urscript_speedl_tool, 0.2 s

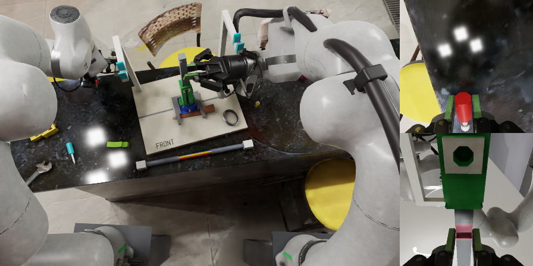R -43 684 411, -93 -27 -26, 27 0 -96, 19. L -394 897 504, -15 99 0, 4 0 -100, 18. Camera 917, -1 95 32, 100 1 0

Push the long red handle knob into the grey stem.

speedl(in_tool([0.013, 0.003, -0.003, 0.00, 0.00, 0.00]), a=5) # right
rq_move(255) # right
speedl(in_tool([0.000, 0.000, 0.000, 0.00, 0.00, 0.00]), a=5) # left
rq_move(255) # left
